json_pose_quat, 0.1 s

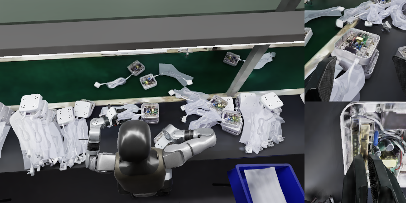R 145 -152 37, -1 0 -100, 77 63 -1, 4. L 277 66 173, 39 -88 -26, -91 -41 0, 60. Camera -167 -48 1075, 49 -3 -87, -7 -100 -1
{"right": {"position": [0.145, -0.152, 0.037], "rotation": [0.005, -0.428, -0.904, 0.004], "gripper": 0.004}, "left": {"position": [0.277, 0.066, 0.173], "rotation": [0.330, 0.668, -0.431, 0.508], "gripper": 0.060}}

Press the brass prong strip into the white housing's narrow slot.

{"right": {"position": [0.151, -0.149, 0.047], "rotation": [0.005, -0.426, -0.904, 0.005], "gripper": 0.000}, "left": {"rotation": [0.331, 0.668, -0.431, 0.509]}}
